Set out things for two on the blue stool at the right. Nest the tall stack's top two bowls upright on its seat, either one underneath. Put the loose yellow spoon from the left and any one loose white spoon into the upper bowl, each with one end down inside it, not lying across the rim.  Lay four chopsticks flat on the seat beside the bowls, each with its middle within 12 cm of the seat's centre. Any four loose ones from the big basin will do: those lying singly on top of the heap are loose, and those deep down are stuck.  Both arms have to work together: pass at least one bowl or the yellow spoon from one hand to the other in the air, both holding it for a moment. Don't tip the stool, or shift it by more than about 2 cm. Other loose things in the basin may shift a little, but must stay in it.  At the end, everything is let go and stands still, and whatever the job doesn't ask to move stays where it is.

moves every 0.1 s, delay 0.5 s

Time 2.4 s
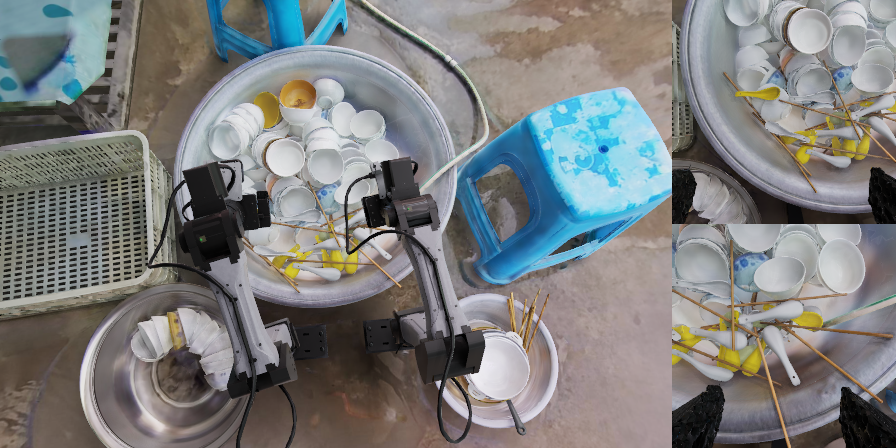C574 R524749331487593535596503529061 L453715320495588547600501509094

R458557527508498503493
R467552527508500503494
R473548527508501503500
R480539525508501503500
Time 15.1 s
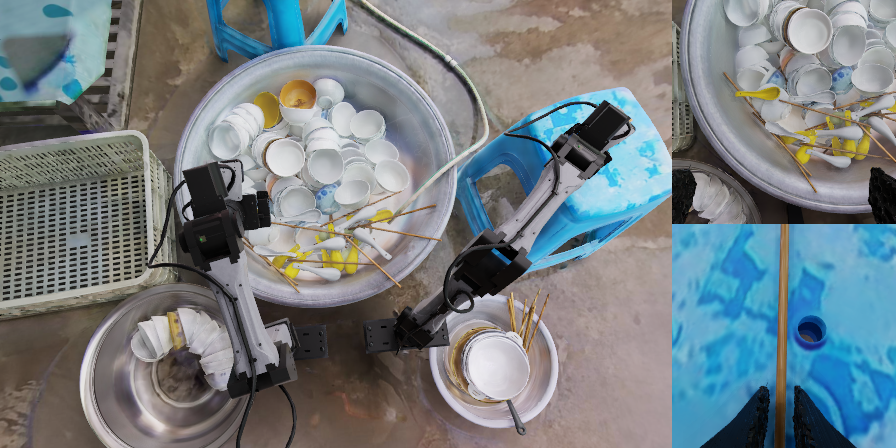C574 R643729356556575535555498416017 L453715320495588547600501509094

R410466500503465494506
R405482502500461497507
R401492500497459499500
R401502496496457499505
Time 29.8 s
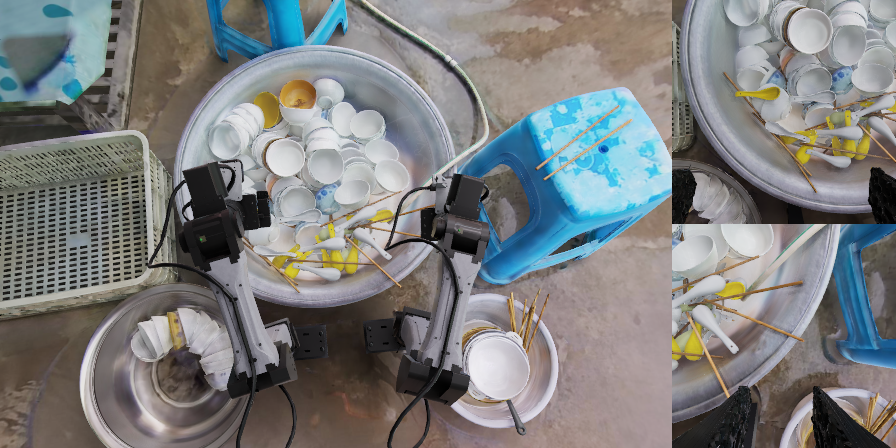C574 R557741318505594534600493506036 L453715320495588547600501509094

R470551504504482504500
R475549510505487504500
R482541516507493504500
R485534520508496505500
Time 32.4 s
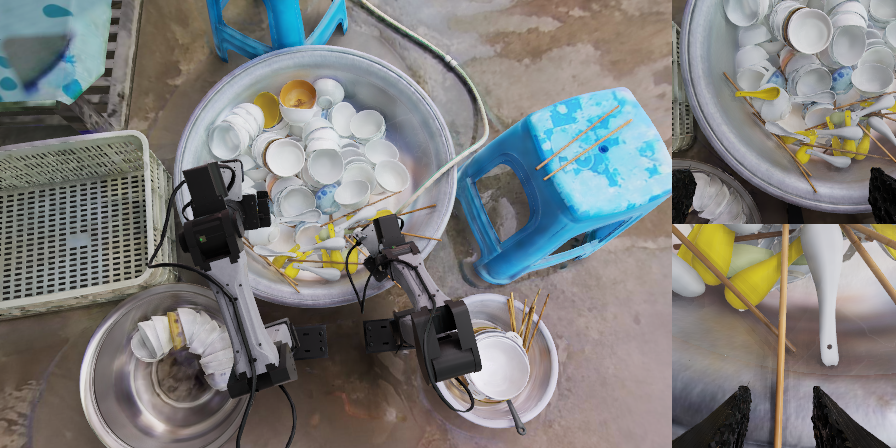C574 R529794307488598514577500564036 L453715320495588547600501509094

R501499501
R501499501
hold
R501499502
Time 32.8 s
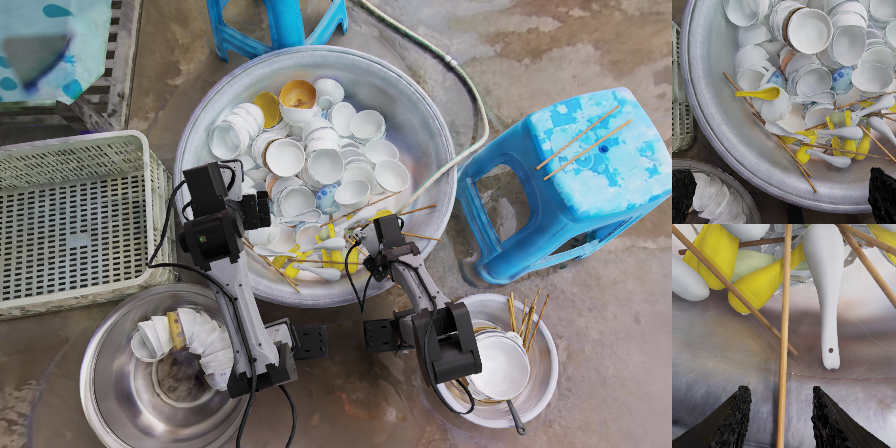C574 R528794307486598515576501565036 L453715320495588547600501509094

R501498502
R501499501
R500507503
R499516504
R498529505499501499493
R497537506499502499493
R497535509501502500494
R495528513504501500500
R495520515505500501500
R495517514505500501500
R497511510504500500500
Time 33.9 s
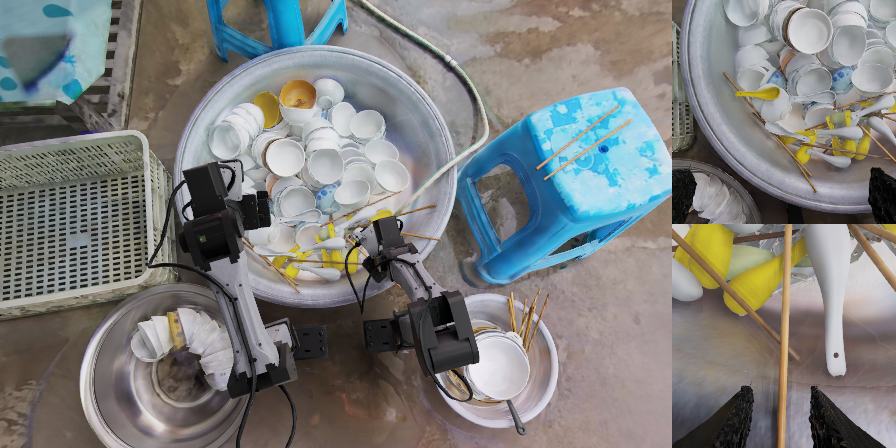C574 R528800307487598513577502564032 L453715320495588547600501509094

R498506506
R498503504
R500503501
R501503499499500499471
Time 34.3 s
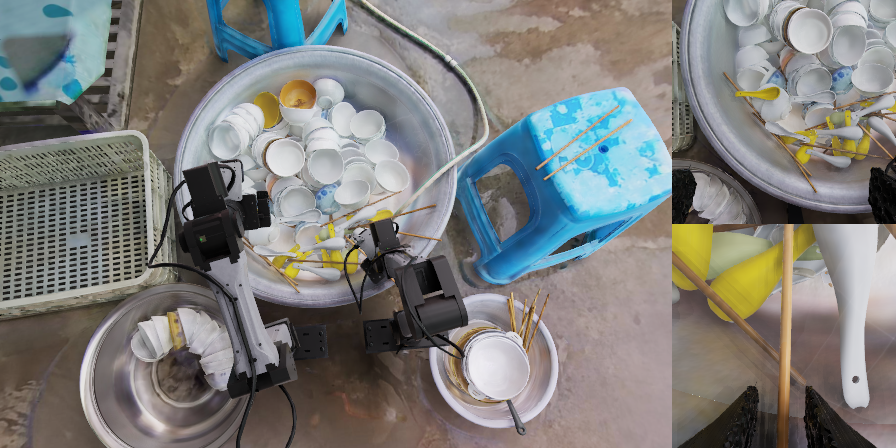C574 R528809308487598513578502563028 L453715320495588547600501509094

R501504498498500499471
R501504497498500499490
R502504498
R502504497
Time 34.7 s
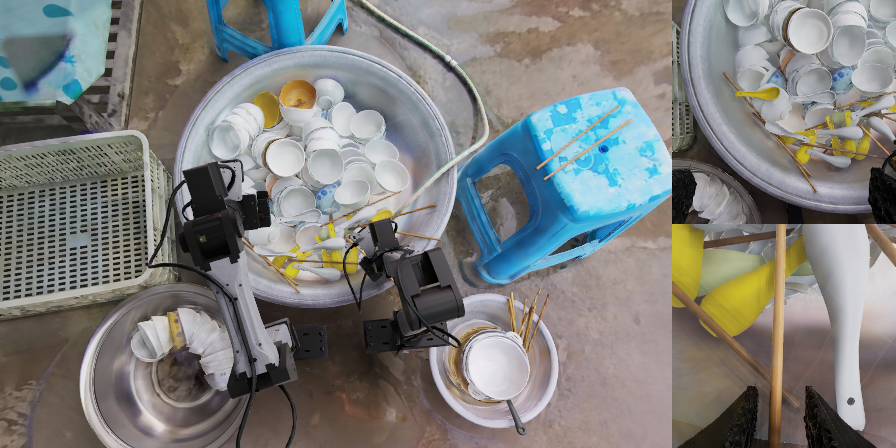C574 R527810310486598516578500563028 L453715320495588547600501509094

R502504498
R502504498
R502504498
R502504498
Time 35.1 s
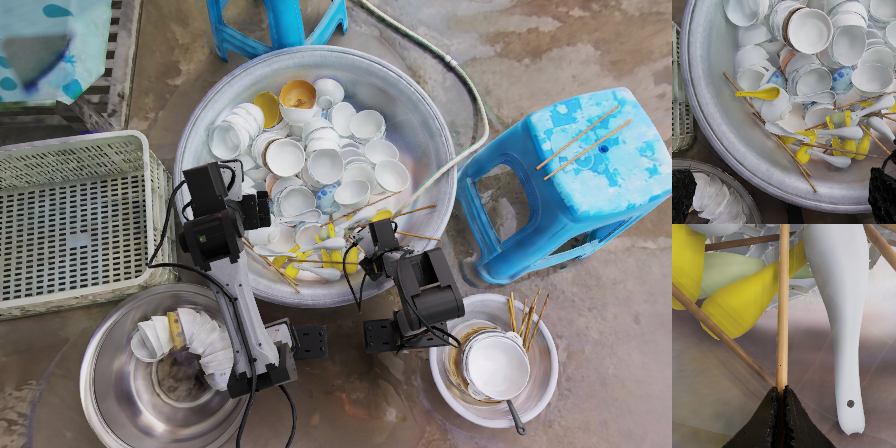C574 R527810310486598517578501563005 L453715320495588547600501509094

R502504498
R502503498
R502503498
R502503498
R502503498
R502503498
R502503498
R502503498
R502503498
R502503498
R506496493
R511489487
R519477477
R526465469
R533453470499504498496
R535446470498506498496
R536439480498512498496
R534430494500516499496
R532424506503519500496
R531424509505521501496
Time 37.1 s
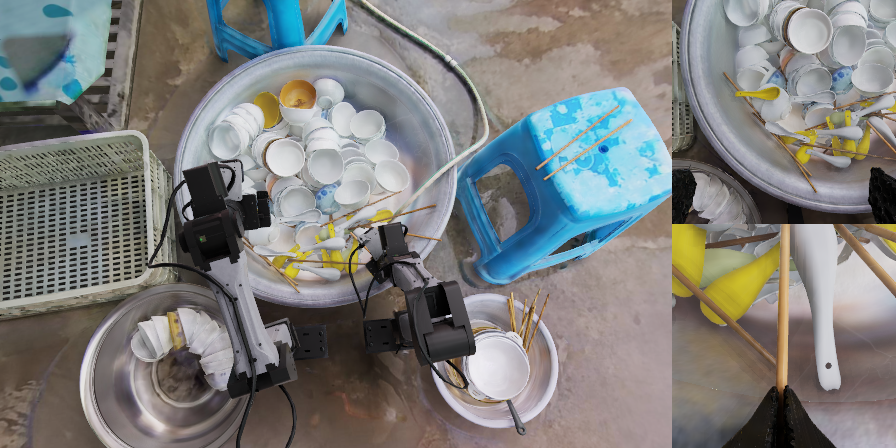C574 R533799308486596525580496559005 L453715320495588547600501509094

R531424510506523501496
R531423512508525501496
R532422515509526501496
R534423516509528501496
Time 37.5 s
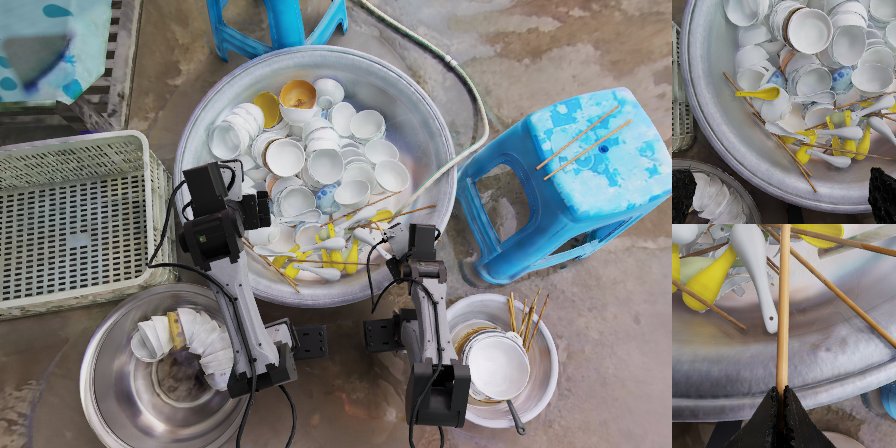C574 R544781308492594532589492545005 L453715320495588547600501509094

R537424517509529501496
R538423517510530500496
R544426519510531499496
R548429521511532498496
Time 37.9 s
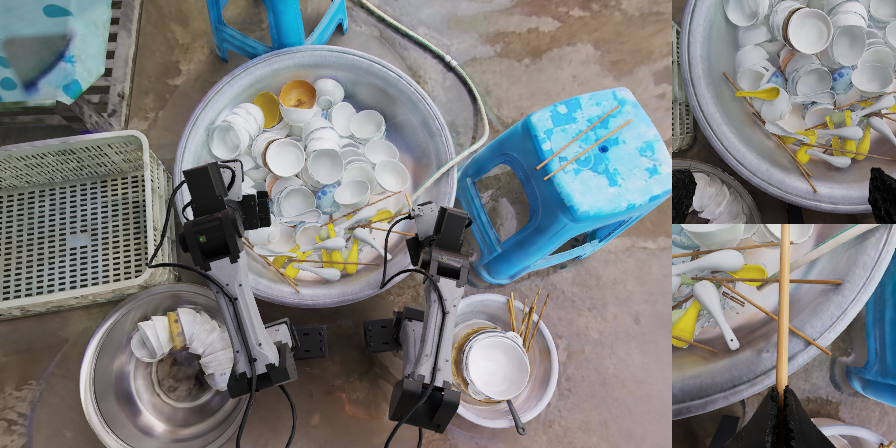C574 R555756315500590544597489522005 L453715320495588547600501509094

R558437525512534498496
R564444529513534497496
R572455533513534495496
R576462538515533493496
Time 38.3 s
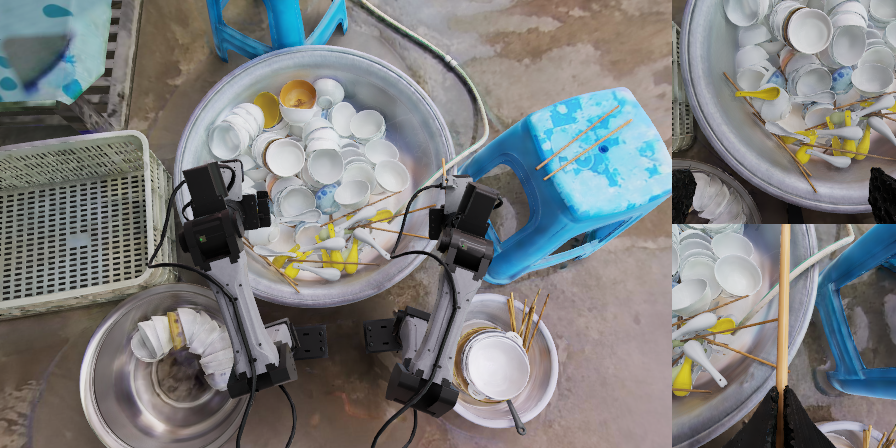C574 R565731324511584553599490495005 L453715320495588547600501509094

R582471542516531491496
R586474545518530489496
R588476547519529488496
R589476548519528486496
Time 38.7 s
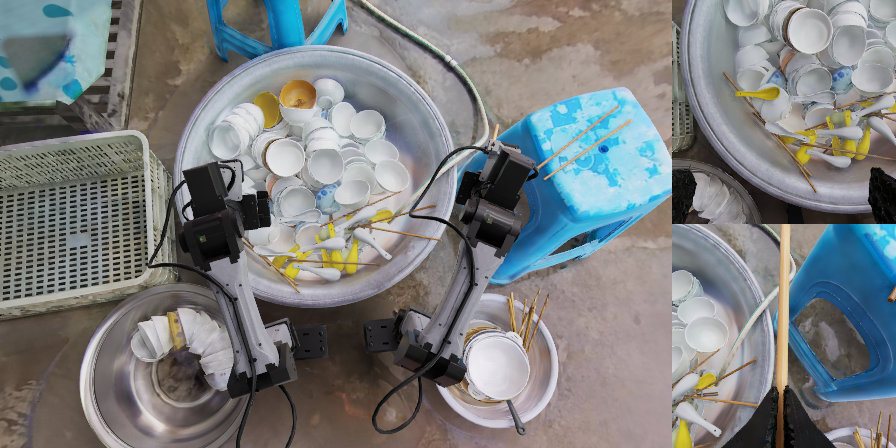C574 R581714335527578556593493465005 L453715320495588547600501509094

R584482545517526488496
R579488540515525490496
R564501529510521495496
R550511520505517499496
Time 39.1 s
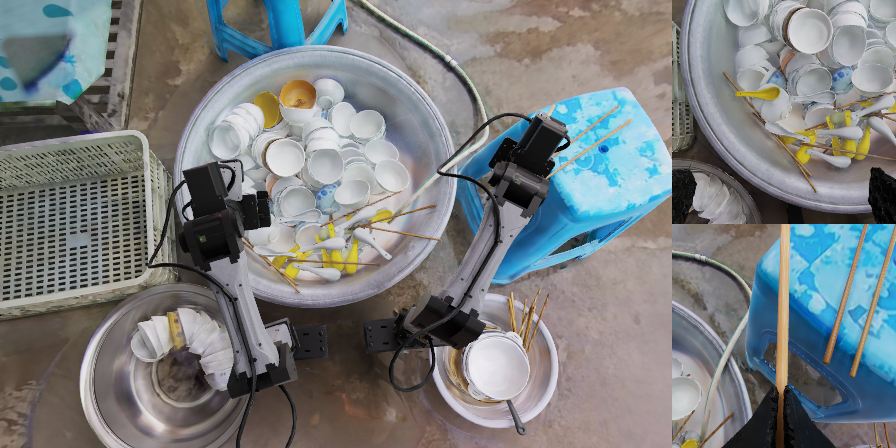C574 R603713348543574552580495441005 L453715320495588547600501509094

R534516510501513502496
R525517504498510504496
R517514497497507504496
R514511494496506503496
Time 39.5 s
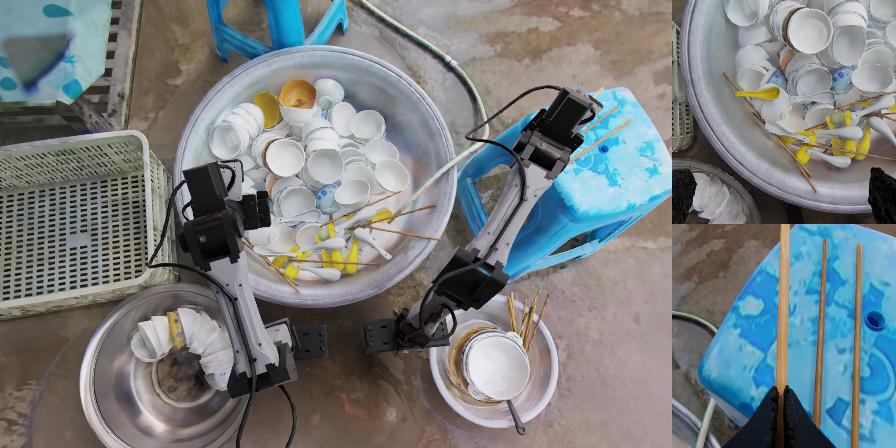C574 R625718364557567548566497425005 L453715320495588547600501509094

R511504493498505501496
R509497495500504500496
R509494496500503499496
R509494496500503498496
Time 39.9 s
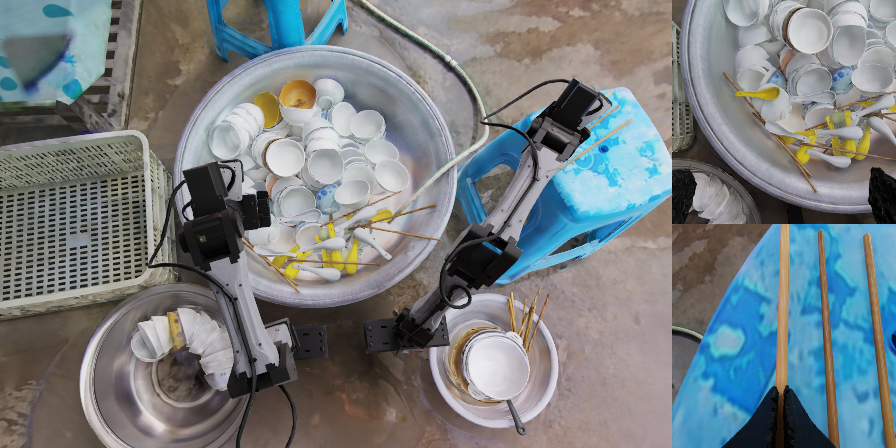C574 R633727370557571542560500420005 L453715320495588547600501509094

R509494496500503498496
R509494496501503498496
R509494496501503498496
R509495496501503498496
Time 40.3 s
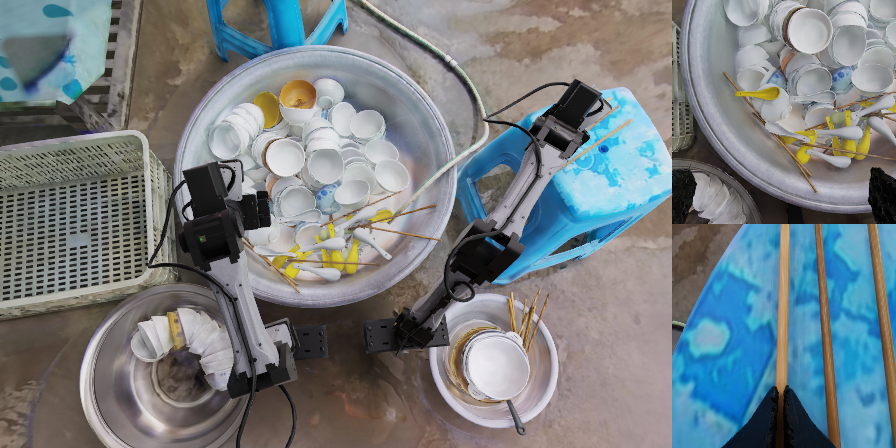C574 R634730369555574539558500418005 L453715320495588547600501509094

R509495496501503498496
R509495496500503498496
R509495496500503498496
R509494496501503498496
R509494496501503498496
R509494496501503498514
R509493496501503498513
R505484494502503496510
R500475491503503495500
R489459486505501491500
R480443480506500488500
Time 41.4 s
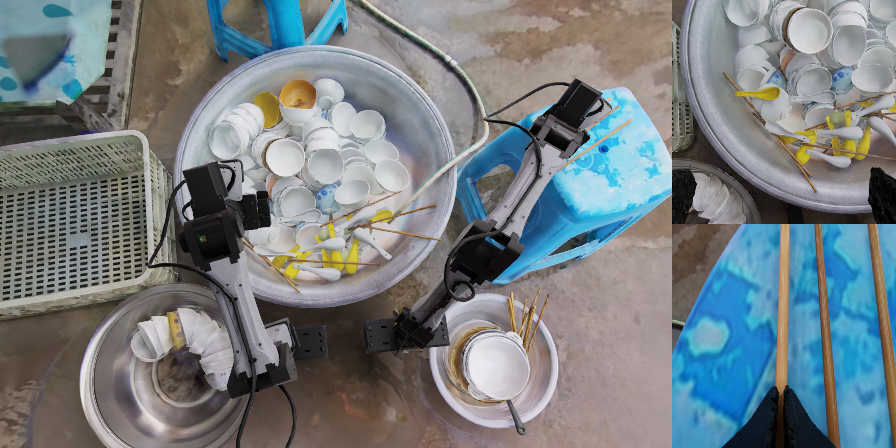C574 R634730369555574539558500418006 L453715320495588547600501509094

R464433471505492487500
R450427470505483486500
R440443469500473489508
R435459471496466492508
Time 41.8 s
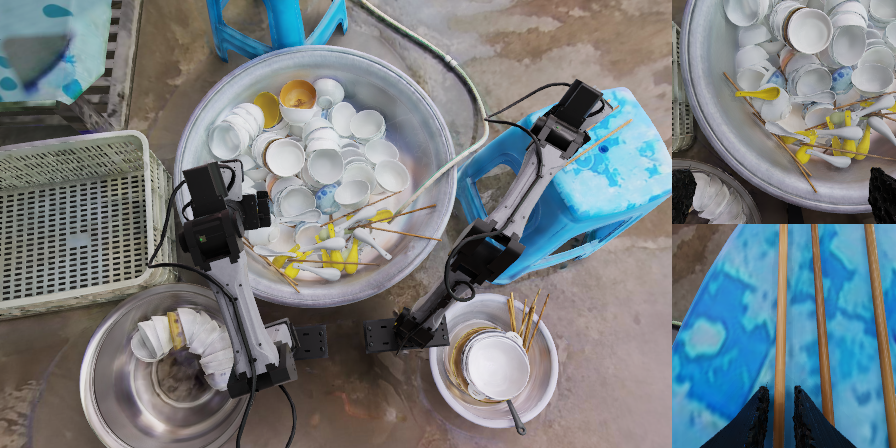C574 R634730368555574539557500418017 L453715320495588547600501509094

R433476474491462495508
R429489474488459497500
R428497474486457498506
R428501471486457498500
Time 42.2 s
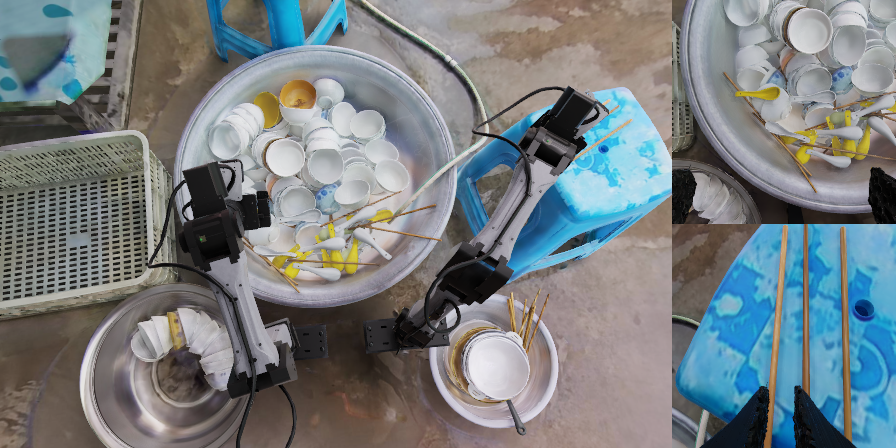C574 R624717359556570544563498423018 L453715320495588547600501509094

R430507471486457498505
R432514471486456498500
R437524472487456498500
R441531474487456498500
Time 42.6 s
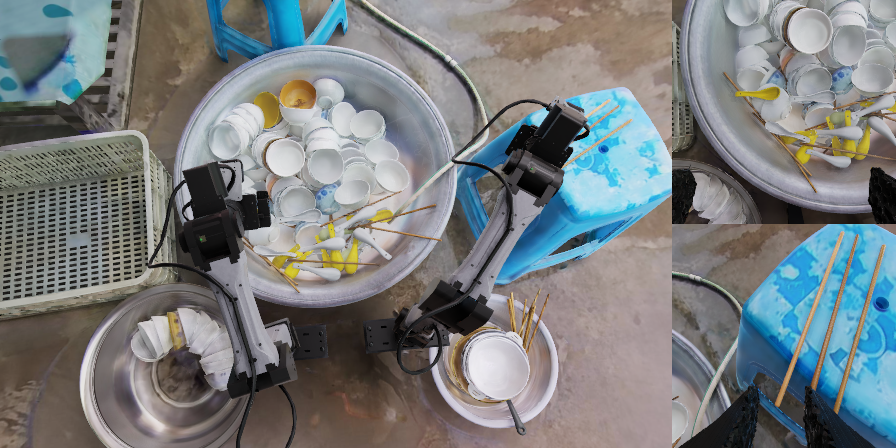C574 R606708352542571557585491448029 L453715320495588547600501509094

R446540476488457497500
R450544479489456497500
R456553481489456497500
R462557483490456496500
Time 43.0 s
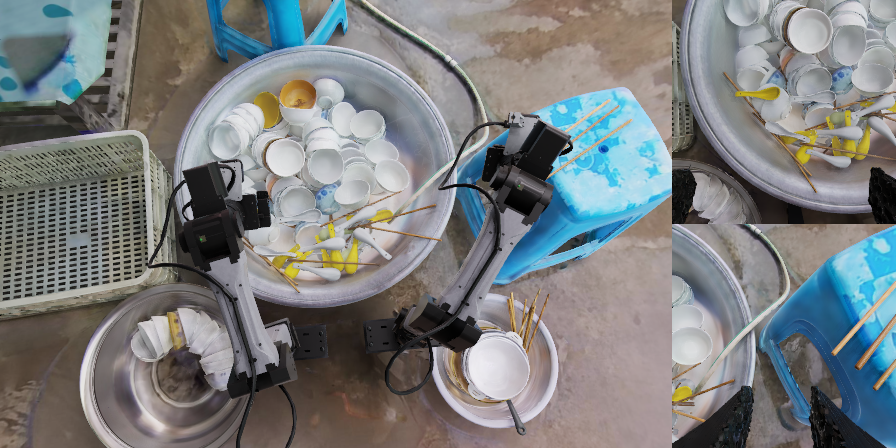C574 R588711345520579558598486486034 L453715320495588547600501509094

R465561485491456496500
R468561489493456496500
R470563493495457496500
R471568495494457497500
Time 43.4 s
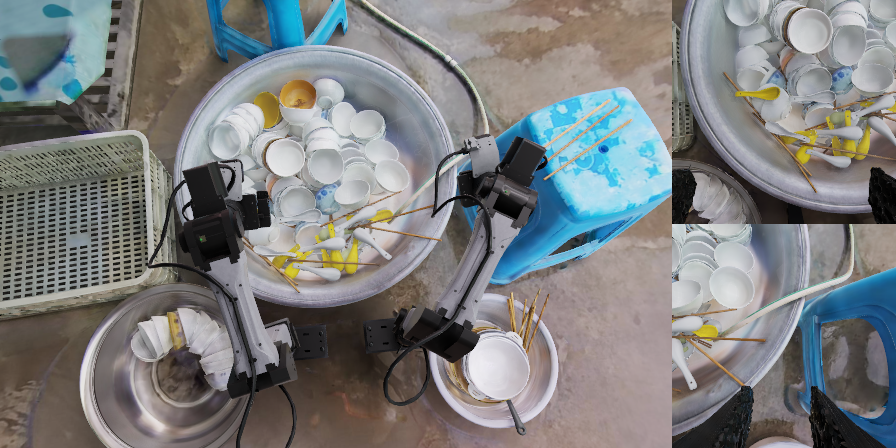C574 R574727338498588548596488526034 L453715320495588547600501509094

R473573496494461497500
R476573497495464497500
R481568500498472497500
R486562502500478497500
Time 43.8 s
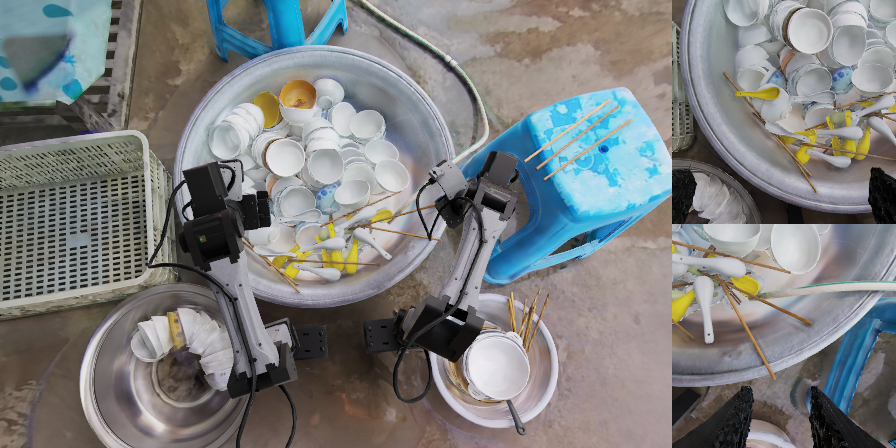C574 R563749332483594529578494562034 L453715320495588547600501509094

R491551505502486497500
R494544506502490497500
R496532506502493497500
R497526504502495497500
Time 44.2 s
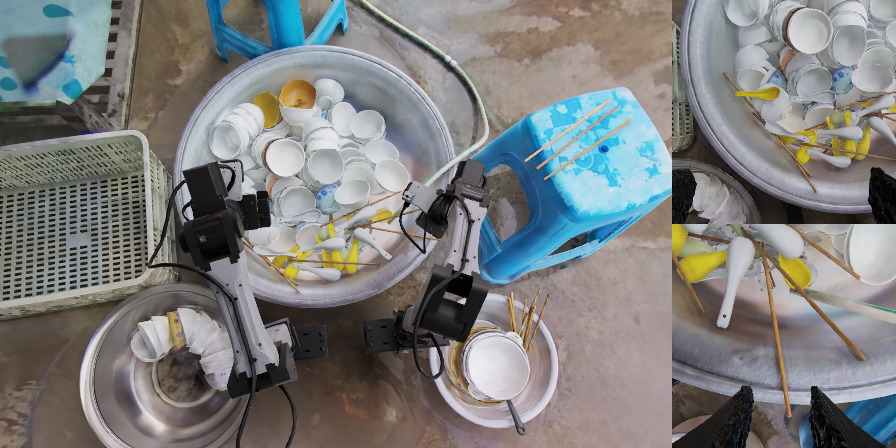C574 R554773329475596512551502586034 L453715320495588547600501509094

R498515501501496498500
R498509498500497498500
R498505496499497498500
R497504493498497499500
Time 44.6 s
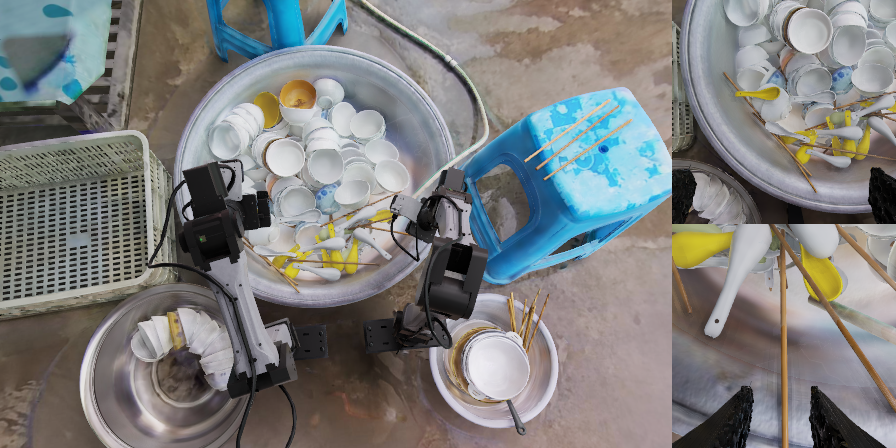C574 R551790329474596508539503592034 L453715320495588547600501509094

R497504491497497499500
R497504491496497499500
R497504491497497499500
R497504491497497499500
